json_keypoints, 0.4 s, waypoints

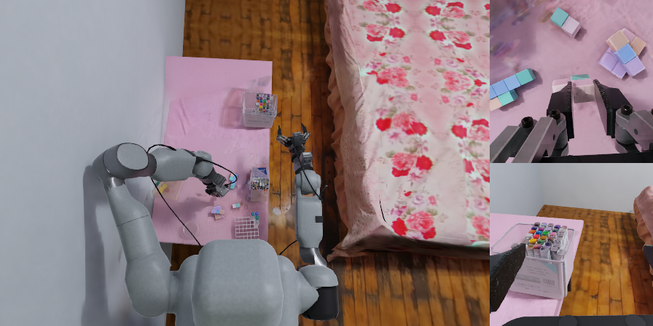R 665 -219 261, 96 13 -25, 14 -99 0, 100. L 382 91 102, -13 -18 -98, -81 59 0, 19. Camera 56 -6 1448, 34 -1 -94, 1 -100 2
{"right": {"points": [550.2, -234.7, 290.9, 656.7, -158.9, 260.4, 673.5, -278.1, 260.7]}, "left": {"points": [397.2, 111.7, 219.6, 366.2, 101.9, 102.5, 397.6, 79.2, 102.5]}}

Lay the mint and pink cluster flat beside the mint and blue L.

{"left": {"points": [428.0, 131.6, 183.9, 391.4, 89.9, 76.6, 415.7, 79.2, 75.8]}}
